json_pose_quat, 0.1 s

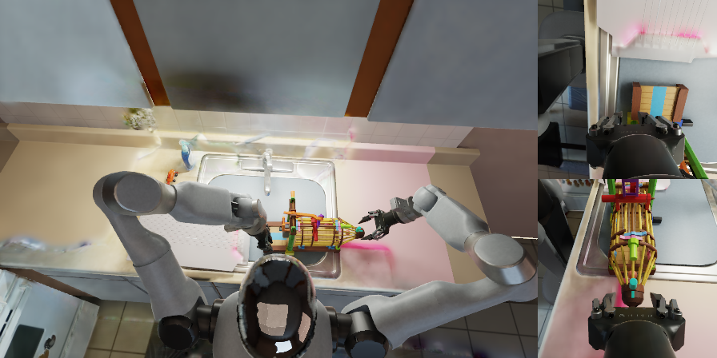R 388 -325 93, -3 53 -85, 100 6 0, 64. L 301 19 98, -2 -30 -95, 99 10 -5, 30. Camera -95 11 1228, 52 3 -85, 6 -100 1
{"right": {"position": [0.388, -0.325, 0.093], "rotation": [0.203, -0.659, -0.699, -0.190], "gripper": 0.064}, "left": {"position": [0.301, 0.019, 0.098], "rotation": [0.095, 0.662, 0.734, -0.119], "gripper": 0.030}}

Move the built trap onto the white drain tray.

{"right": {"rotation": [0.203, -0.659, -0.699, -0.189]}, "left": {"position": [0.308, 0.024, 0.086], "rotation": [0.091, 0.671, 0.729, -0.101], "gripper": 0.031}}
